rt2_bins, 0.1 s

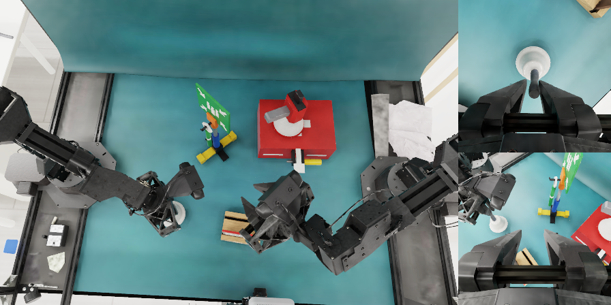R -103 -30 328, 56 59 -58, 73 -69 0, 32. L -105 178 138, 7 -8 -99, -87 -50 -2, 12. Camera -254 9 988, 34 2 -94, 5 -100 0

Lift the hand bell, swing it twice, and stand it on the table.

0 128 128 128 128 128 128 127 128 128 123 128 128 128 255
